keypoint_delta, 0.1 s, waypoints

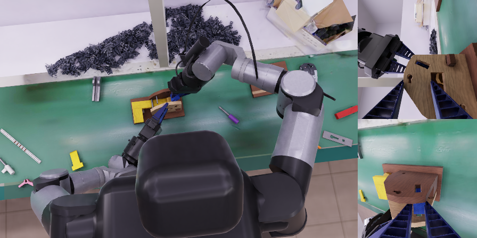R -12 1049 301, -41 91 -6, 90 42 14, 23. L -45 1049 257, 58 0 81, 1 100 0, 49. Camera 1159, 0 98 20, 100 0 0

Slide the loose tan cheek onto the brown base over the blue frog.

R500500501521510501479490495 L501503504497460500499544500
